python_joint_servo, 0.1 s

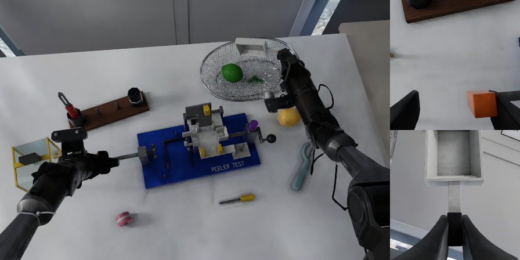R joints 2 118 -66 -16 -44 -98, 572 -250 215, 98 21 -6, -2 35 94, 12. L joints -12 95 -51 8 24 -22, 371 253 99, 47 2 -88, 5 -100 0, 66. Camera 84 9 893, 41 -3 -91, -7 -100 0
right.servo_j([0.035, 2.051, -1.160, -0.280, -0.760, -1.710])
right.gripper.move(0.012)
left.servo_j([-0.204, 1.656, -0.889, 0.143, 0.418, -0.383])
left.gripper.move(0.066)

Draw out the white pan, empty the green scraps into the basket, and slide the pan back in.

right.servo_j([0.135, 1.814, -1.029, -0.397, -0.551, -1.223])
right.gripper.move(0.000)
left.gripper.move(0.065)
